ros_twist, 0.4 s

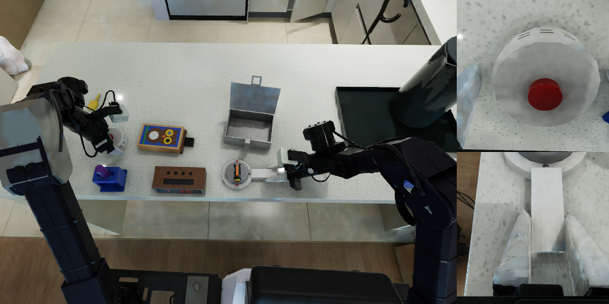R 331 -30 17, -3 82 -58, 100 4 1, 26. L 414 432 25, 12 -14 -98, -81 -59 -1, 97. Camera 72 74 691, 43 2 -90, 4 -100 0

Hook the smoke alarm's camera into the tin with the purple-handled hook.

right_twist: {linear: {x: 0.000, y: 0.000, z: 0.000}, angular: {x: 0.00, y: 0.00, z: 0.00}}
right_gripper: {position: 0.000}
left_twist: {linear: {x: -0.026, y: 0.016, z: 0.122}, angular: {x: -0.01, y: 0.02, z: -0.05}}
left_gripper: {position: 0.098}
